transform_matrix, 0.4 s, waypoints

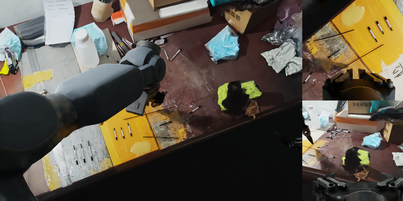R 300 -328 140, 78 23 -59, 27 -96 -2, 103. L 520 -14 36, 9 -10 -99, 62 78 -3, 15. Camera 162 125 944, 38 -15 -92, -36 -93 0
right matrix: 0.571 0.266 0.777 0.300 0.137 -0.964 0.229 -0.328 0.809 -0.024 -0.587 0.140; gripper: 0.103
left matrix: -0.781 0.619 0.086 0.520 0.611 0.785 -0.104 -0.014 -0.132 -0.029 -0.991 0.036; gripper: 0.015

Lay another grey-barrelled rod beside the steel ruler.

left matrix: -0.563 0.817 0.127 0.544 0.799 0.577 -0.171 -0.065 -0.213 0.005 -0.977 0.026; gripper: 0.016
